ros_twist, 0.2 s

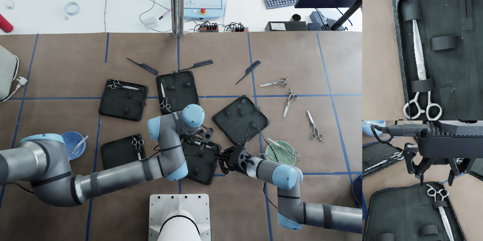R 278 -167 90, 36 62 -70, 86 -51 -1, 0. L 375 -29 43, -2 7 -100, -88 48 5, 67. Camera 149 1 1041, 29 -1 -96, -3 -100 1

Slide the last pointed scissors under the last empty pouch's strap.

right_twist: {linear: {x: 0.002, y: -0.001, z: 0.000}, angular: {x: 0.00, y: 0.00, z: 0.00}}
right_gripper: {position: 0.000}
left_twist: {linear: {x: -0.023, y: 0.319, z: 0.035}, angular: {x: -0.16, y: -0.11, z: 0.65}}
left_gripper: {position: 0.067}
